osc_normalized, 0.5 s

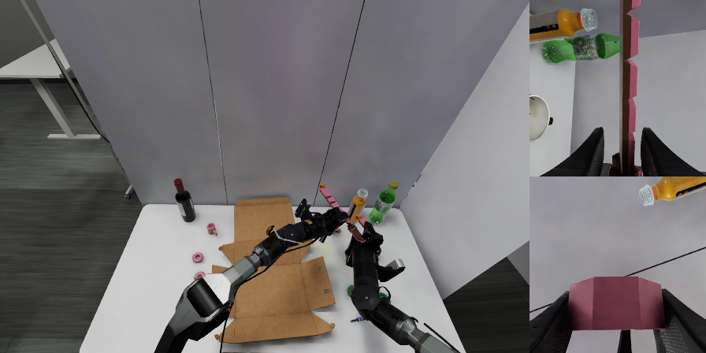R 377 -248 300, 96 -22 -14, -5 35 -94, 55. L 435 -200 286, 50 -83 -25, 1 -28 96, 26. Camera -46 32 945, 71 2 -71, 3 -100 1

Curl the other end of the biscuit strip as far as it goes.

[0.001, -0.002, 0.003, 0.012, -0.002, -0.005, 0.00, -0.170, 0.253, 0.068, -0.013, 0.039, -0.026, 0.46]
